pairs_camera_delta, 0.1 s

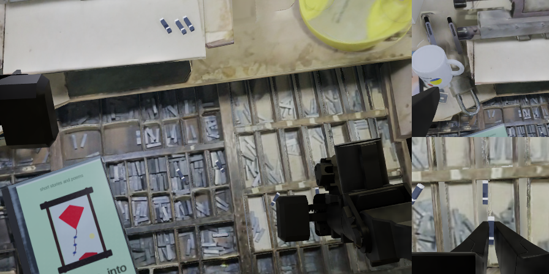R 185 111 896, -10 2 99, 99 -6 10, 3. L -226 -53 571, -2 -50 86, 100 -5 0, 86. Camera 797, 0 -33 -94

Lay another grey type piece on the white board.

R: position x=+0 y=-1 z=+0 rotation rx=+0.1 ry=+0.0 rz=+0.0 grip=-3 | L: rotation rx=+0.1 ry=+0.0 rz=+0.0
